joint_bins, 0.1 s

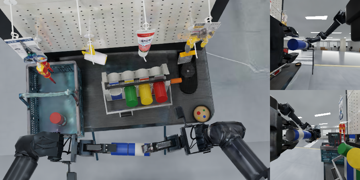R joints -45 -36 63 -68 -105 66 44, 374 -33 259, -17 99 0, -1 0 -100, 44. L joints -37 42 -53 -71 -74 -66 43, 381 74 256, -6 -100 2, -1 -2 -100, 63. Camera 280 4 1603, 22 -1 -97, -4 -100 0

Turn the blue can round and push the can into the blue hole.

128 128 128 128 128 128 128 0 128 128 128 127 129 128 127 55
